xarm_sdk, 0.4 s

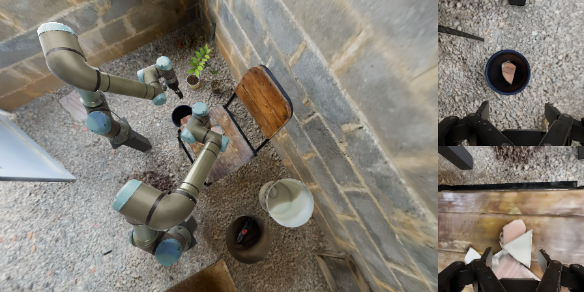R 463 38 486, -9 -17 -98, 1 98 -18, 73. L 464 429 419, -3 -7 -100, -9 99 -7, 86. Camera 387 -241 1620, 10 16 -98, 84 -54 -1
right.set_servo_cartesian([463.3, 38.2, 486.0, -169.8, -4.8, 178.7])
right.set_gripper_position(706)
left.set_servo_cartesian([463.8, 428.7, 419.1, -176.0, -2.1, -175.0])
left.set_gripper_position(836)

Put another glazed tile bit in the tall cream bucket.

right.set_servo_cartesian([458.4, 36.4, 462.1, -179.8, -0.1, 175.5])
right.set_gripper_position(782)
left.set_servo_cartesian([463.7, 428.6, 419.0, -176.1, -2.1, -174.9])
left.set_gripper_position(840)
